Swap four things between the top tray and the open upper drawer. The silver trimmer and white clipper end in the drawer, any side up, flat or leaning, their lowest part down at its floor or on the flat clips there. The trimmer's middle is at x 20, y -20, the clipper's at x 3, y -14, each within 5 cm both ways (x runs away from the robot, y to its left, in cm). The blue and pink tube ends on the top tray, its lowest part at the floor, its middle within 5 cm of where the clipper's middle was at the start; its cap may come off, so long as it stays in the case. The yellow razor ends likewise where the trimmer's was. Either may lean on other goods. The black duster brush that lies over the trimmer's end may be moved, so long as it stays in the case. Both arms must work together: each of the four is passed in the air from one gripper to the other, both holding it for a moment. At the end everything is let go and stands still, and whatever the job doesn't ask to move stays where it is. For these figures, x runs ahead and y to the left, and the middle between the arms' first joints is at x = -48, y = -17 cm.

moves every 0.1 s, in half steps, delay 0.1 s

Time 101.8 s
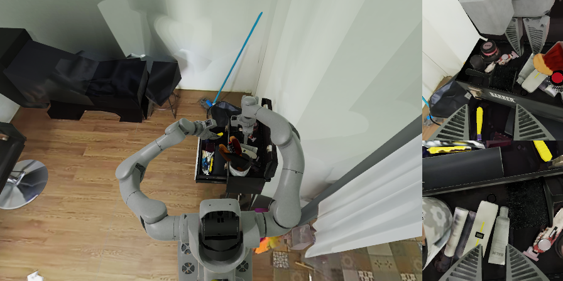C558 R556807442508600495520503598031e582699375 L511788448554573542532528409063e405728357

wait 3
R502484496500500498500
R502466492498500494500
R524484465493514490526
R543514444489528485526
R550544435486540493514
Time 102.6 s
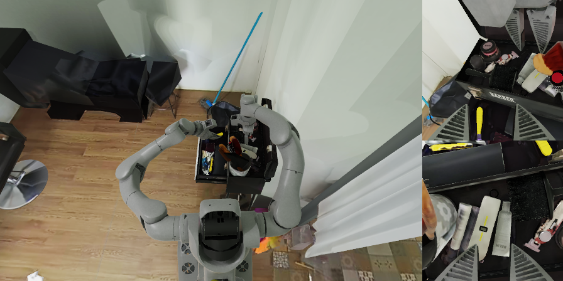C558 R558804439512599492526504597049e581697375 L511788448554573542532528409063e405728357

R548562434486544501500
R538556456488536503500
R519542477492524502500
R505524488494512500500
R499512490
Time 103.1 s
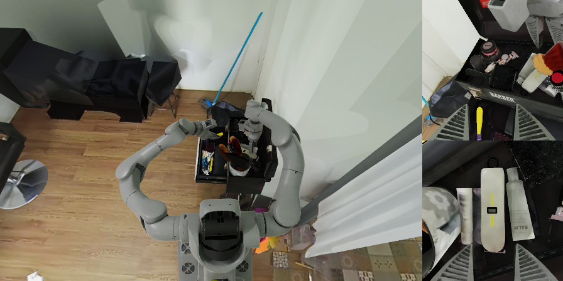C558 R567814429509598481551512585056e584704375 L511788448554573542532528409063e405728357

R498506492
R502504494
R502504494
R502504494
R502502494
R502502496
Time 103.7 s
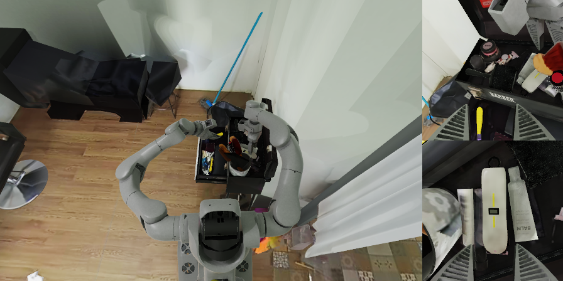C558 R566815429509598480552513585056e583705376 L511788448554573542532528409063e405728357

hold
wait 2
R500516500500498500500
R500532500
R500542502502496500500
R496544504
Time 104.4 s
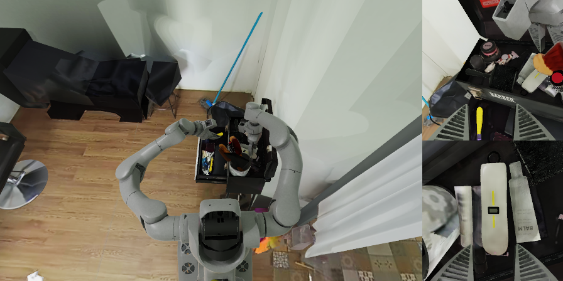C558 R567819428510597480551513585056e583707376 L511788448554573542532528409063e405728357

R496536502
R496526502
R494520504
R494520504
R494514504502498502491
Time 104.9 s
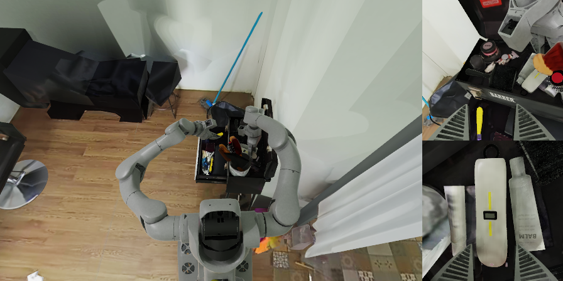C558 R567826428510597480551512585056e582712376 L511788448554573542532528409063e405728357

R494508506502498502491
R494504506500498502495
R496504506
R498504504500500500484
R500502502502500500484
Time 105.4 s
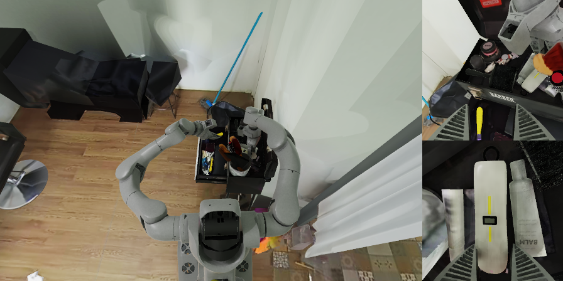C558 R567828429509598480550513586042e582714376 L511788448554573542532528409063e405728357

R500500502502498500493
R500500502500498500493
R500500502500500500493
hold
hold
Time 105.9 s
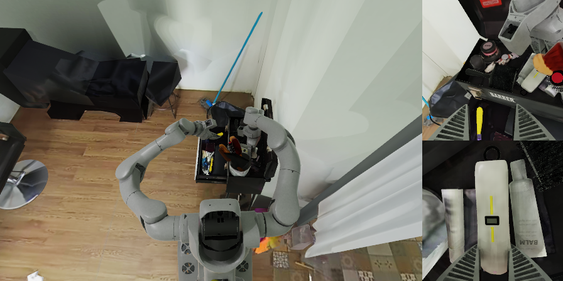C558 R567828428509598480550513586038e582713376 L511788448554573542532528409063e405728357

hold
R500478502
R500458502
R493422520506488500490
R484400535512478501490
R460404570520462501490
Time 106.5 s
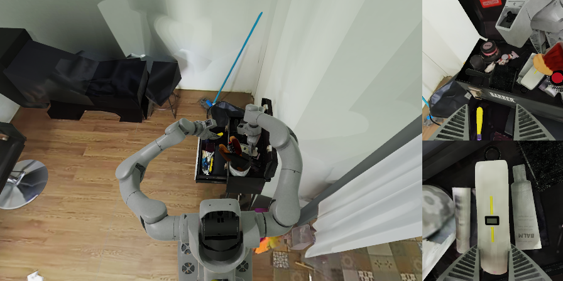C558 R566819430510598482545511588038e583707376 L511788448554573542532528409063e405728357

R443420593526452501490
R419438596524448505490
R407446593522450507490
R396460570515448515490
R389472548509446523490
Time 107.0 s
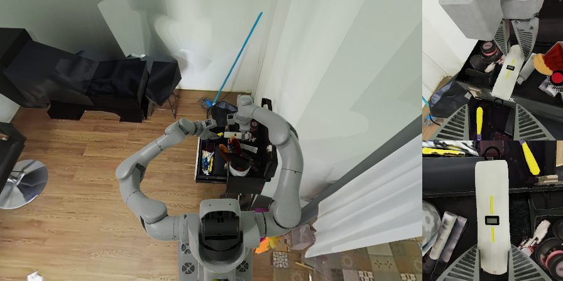C558 R549803450508600505506495600038e580698375 L511788448554573542532528409063e405728357

R408480533509446523490
R430488526511448519504
R455490522509464513490
R469492516508476508493
R485494513506488504493
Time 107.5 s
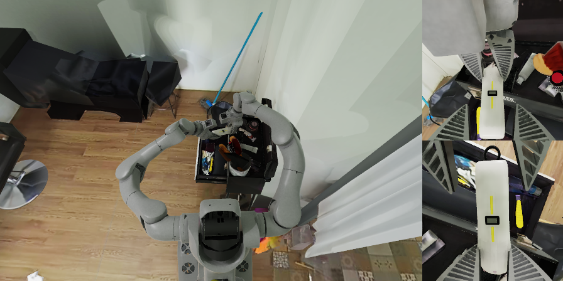C558 R530800458490599512468485593038e581699375 L511788448554573542532528409063e405728357

R494496506502496502493
R496496504
R496496504
R496496500
hold
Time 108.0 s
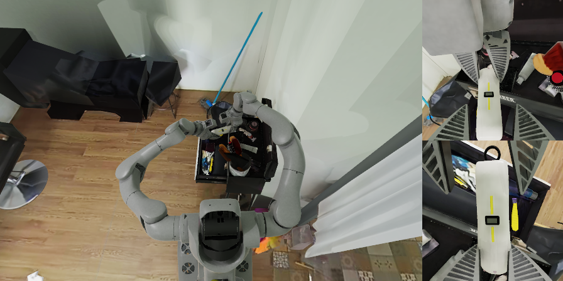C558 R529799459488598513465483592038e582699375 L511788448554573542532528409063e406728357

hold
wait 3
L507514510
L515526519500498502500
L525536527
L530540530500498502500
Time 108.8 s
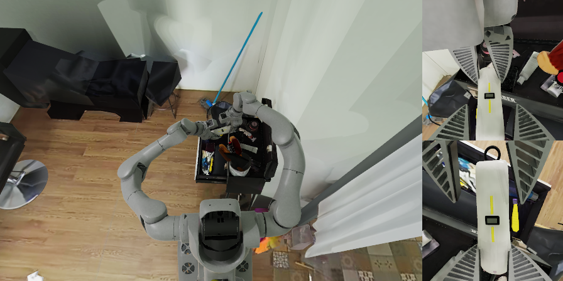C558 R529799459488598513465484592038e582699375 L513792450553574542532528410063e408729358

L527532523
L521522517
L511510511502500500495
L504504504502500500495
L502504502502500500475
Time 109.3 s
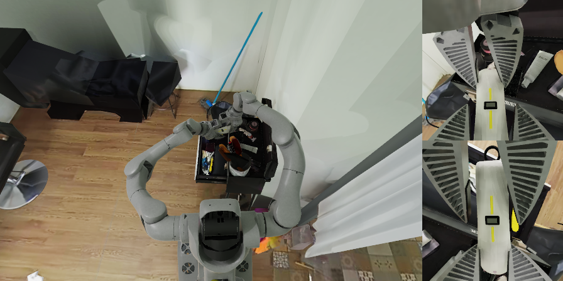C558 R529799459488598513465483592038e582699375 L518797454553574542533528410060e413731362

L500504502500500500479
L500502500500500500490
L500502500500500502490
L500502500500500502490
hold
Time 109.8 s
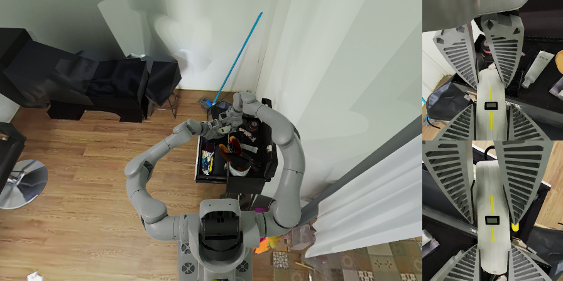C558 R529799459488598513465484592038e582699375 L518798454552574542533529410047e413731362

hold
hold
R498502500500500500525
R498502500500500500525
R500502500500500500516
L500496502
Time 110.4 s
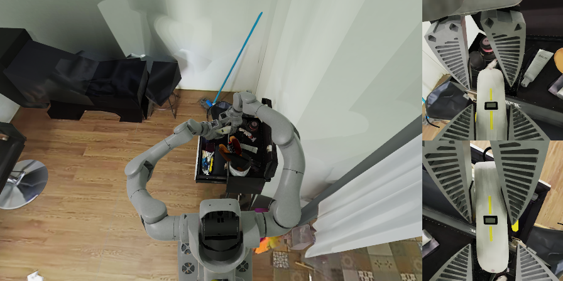C558 R529799459488598513465483592060e582699375 L518798454552574542532528410047e414731362

hold
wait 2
R504478496
R506454494
R510438493 L488494493500494494490
R511436491 L479490487501488490490
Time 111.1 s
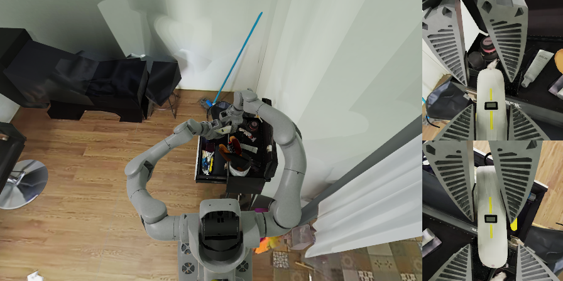C558 R530794458488598513464483592061e583697375 L518797454552574543533529410047e413733360

R506460494 L470514468499474482490
R502484498 L466528458499464474490
R500500496498510502477 L465556442496460472490
R500500494496522504477 L470570434493460474490
R498500492494538508491 L476582425493458476490
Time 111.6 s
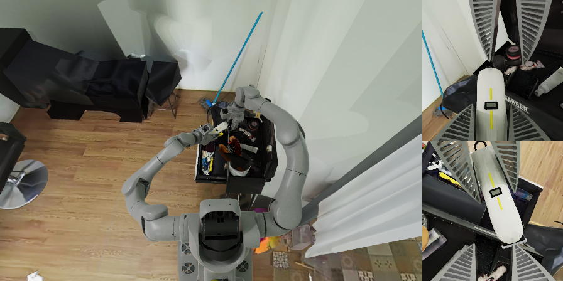C558 R530788457487598513469484594042e584693373 L508795451551560562563523426047e406752344

R496500492491552510500 L480588419491454477490e529624379
R500502492489558509500 L483602409489452479490e547616370
R501506490489558509500 L477602411493448482490
R501510488489560509500 L481608411493446484490
R501510486489560509500 L481614413491444483490
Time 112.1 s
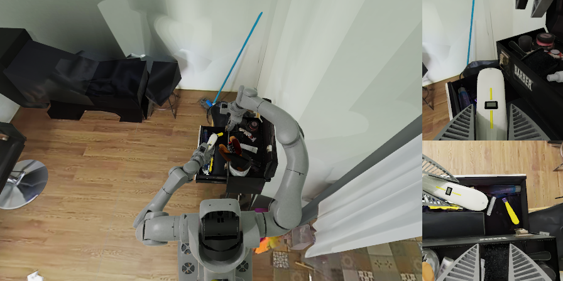C558 R528787455483598512516491598038e582693374 L498815435528556579592510461047e416780315

R503510486489558509500 L490606431493452484490
R505510486489560511500 L493600450495458486490
R505512486487558509500 L497578474496476492490
R509514486488554507500 L505560486498492496490
R507514488490544507500 L502538496e509502484
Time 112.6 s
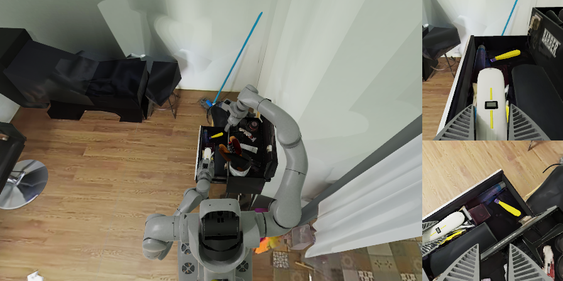C558 R526788453479597514563503577038e581697375 L495837423506557582600500493047e431791294

R509514486492538506500 L504530496e509502486
R509512490492534506500 L504516496498500498516
R509512490492532506500 L504504498500500498516
R506510492494530506500e516490495 L504500498500500498512
R506508492494528504500e521480491 L504502496
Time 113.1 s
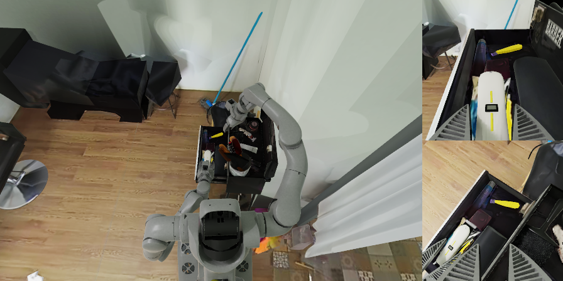C558 R526790450477596514584512552038e582702376 L495842423506557582600500493060e432791293

R502492506500526504500 L504502496
R498494504500522504500 L504502496
R506500502500512502500 L504502496
R504498502 L504502498
hold
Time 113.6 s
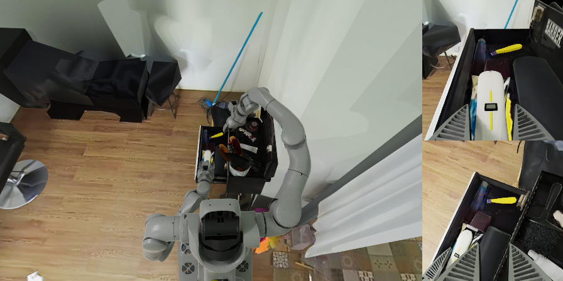C558 R526790450477596516592516537038e586699374 L495842423506557582600500493061e432791292

hold
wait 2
L500482500
L500462500
L499444522496498498500
L502434544492496494500
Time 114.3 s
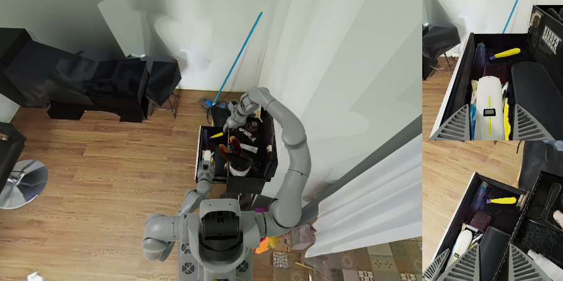C558 R526790450477596516592516537038e587699374 L495838423506557582600499493061e434791295

L507440585486494491540e584508583
L514458609482492491540e602498616
L526470620480496493524
L525472624482500497506
L521478621484502503500
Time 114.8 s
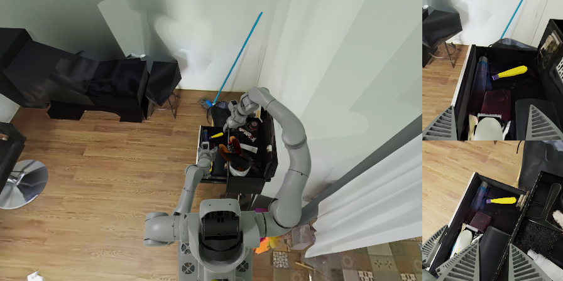C558 R526790450477596516592516537038e587699374 L496829446505568573600493500101e450789317

L520484613486504507500
L515490599487506511500
L511494589489508511500
L504500572487506513500
L501500560487504513500
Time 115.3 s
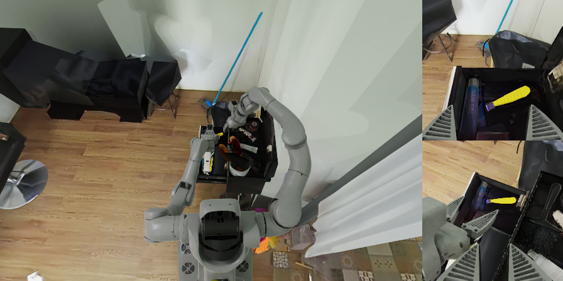C558 R526790450477596516592516537038e587699374 L500831469503578562600500496101e456772348

L502502540489504509500e498414572
L499506524490502505500e495428554
L483504515494498504500
L493494510
L502494504
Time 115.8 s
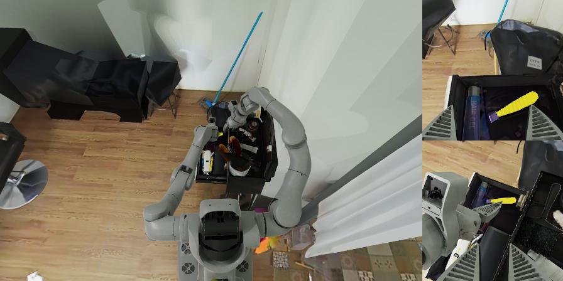C558 R526790450477596516592516537038e587699374 L500833475499583555600506494101e457756361

L504496502
L504496500
L504496500
hold
hold
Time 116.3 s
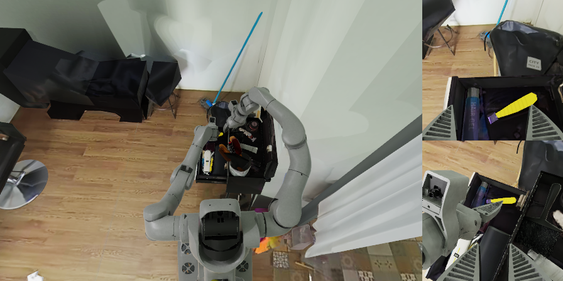C558 R526790450477596516592516537038e587699374 L501833476499583555600505493101e457755362

hold
L505510514500500494518
L512522529501502490518
L506540528500500492510
L497552524502500496500
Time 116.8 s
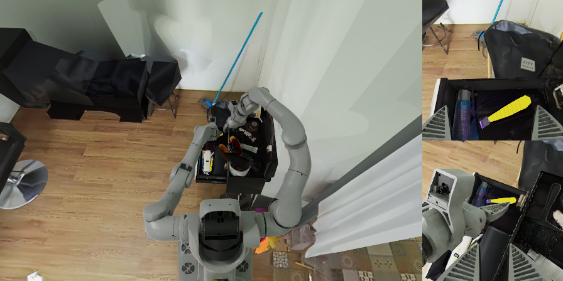C558 R526790450477596516592516537038e587699374 L504836478504583555600500492118e456752363

L493544514
L490530507
L490522505
L494520504
L488508501500500500476
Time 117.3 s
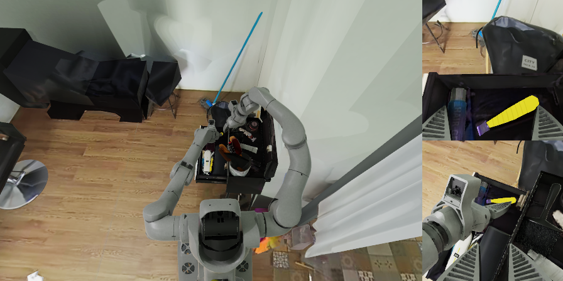C558 R526790450477596516592516537038e587699374 L504845480506583555600498492118e457749365

L480496501500502498476
L472498496500502500466
L470506492498500502479
L472512492498496504468e486502499
L472514494500496508480
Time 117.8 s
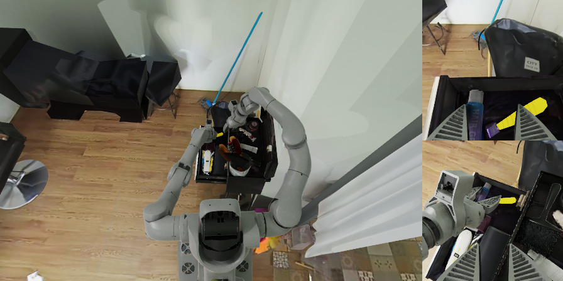C558 R526790450477596516592516537038e587699374 L500845480506583556600498492062e454751364

L468512502501494510468
L470514504501492510479
L482510503502496508479
L492502502502498504490
L492502502500500504493
